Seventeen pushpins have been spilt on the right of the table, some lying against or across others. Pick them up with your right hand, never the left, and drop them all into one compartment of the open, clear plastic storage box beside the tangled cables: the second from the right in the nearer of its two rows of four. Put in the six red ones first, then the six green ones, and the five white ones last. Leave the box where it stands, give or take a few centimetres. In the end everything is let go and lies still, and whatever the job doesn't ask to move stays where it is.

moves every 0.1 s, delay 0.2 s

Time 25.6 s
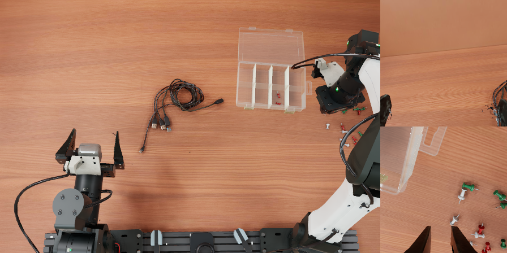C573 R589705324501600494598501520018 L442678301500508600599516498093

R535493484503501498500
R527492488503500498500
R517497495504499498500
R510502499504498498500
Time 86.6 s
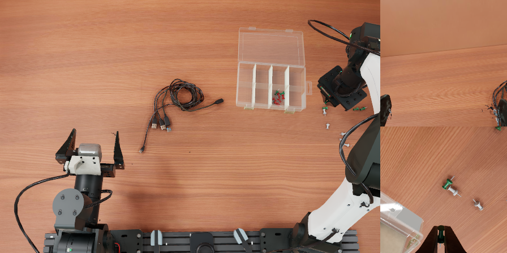C573 R587702331501600498555498416007 L442678301500508600599516498093

R457503493498511501495
R460503495498510500495
R464504503498510500495
R468504512499510500495
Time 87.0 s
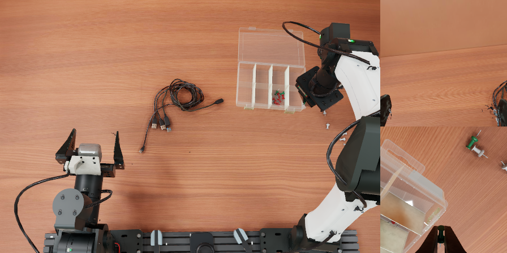C573 R571702331500600497549497413007 L442678301500508600599516498093

R473504520499510500495
R483514519498510500495
R491523516496511500495
R498531508496509500495
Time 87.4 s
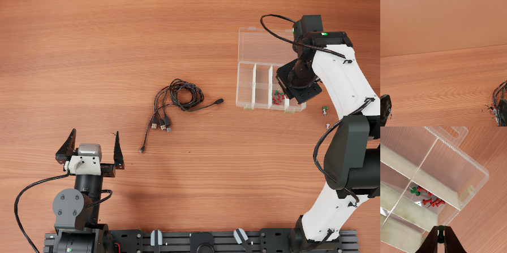C573 R561701336500600499544499410007 L442678301500508600599516498093

R500535503497506500495
R500527499498503500514
R501522490495501500512
R501519487494501500508
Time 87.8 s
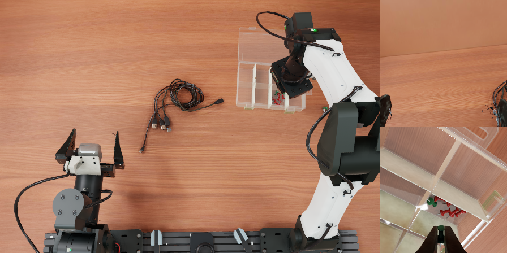C573 R560706342500600500537501407008 L442678301500508600599516498093

R501518489494500500500
R501518489494500500500
R500518489494500500500
R502494497495502500500
